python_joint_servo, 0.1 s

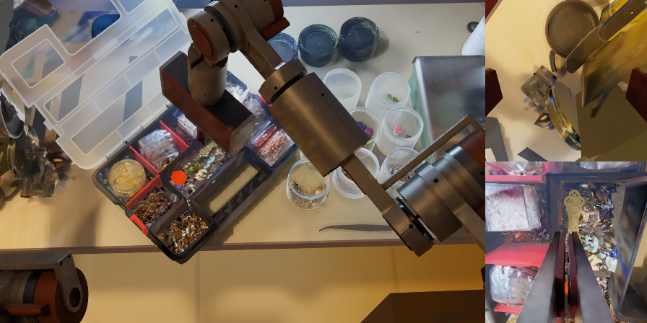R joints 162 -115 -122 -31 24 96 83, 529 54 89, 6 7 -100, -70 -70 -9, 1. L joints -120 -107 85 -103 23 131 -127, 473 414 116, -1 0 -100, 68 73 -1, 84. Camera 63 5 986, 42 -1 -91, -3 -100 0
right.servo_j([2.822, -2.001, -2.128, -0.533, 0.425, 1.679, 1.447])
right.gripper.move(0.001)
left.servo_j([-2.095, -1.870, 1.491, -1.789, 0.393, 2.283, -2.217])
left.gripper.move(0.084)

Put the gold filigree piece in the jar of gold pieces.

right.servo_j([2.829, -2.000, -2.138, -0.517, 0.433, 1.674, 1.443])
right.gripper.move(0.002)
